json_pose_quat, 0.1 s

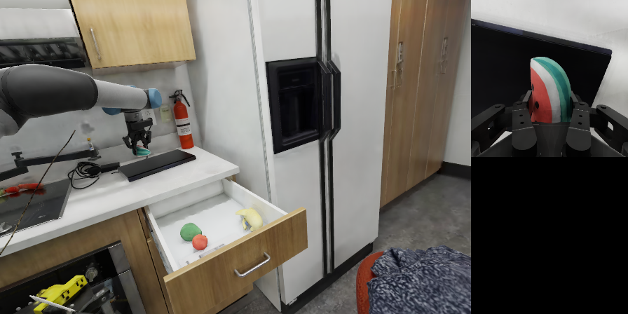R 574 664 113, -1 14 -99, -99 -10 -1, 42. Camera 190 -455 378, 63 71 -32, 71 -69 -13
{"arm": {"position": [0.574, 0.664, 0.113], "rotation": [0.049, -0.740, 0.669, 0.050], "gripper": 0.042}}

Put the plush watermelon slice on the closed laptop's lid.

{"arm": {"position": [0.573, 0.688, 0.075], "rotation": [0.045, -0.741, 0.668, 0.052], "gripper": 0.002}}
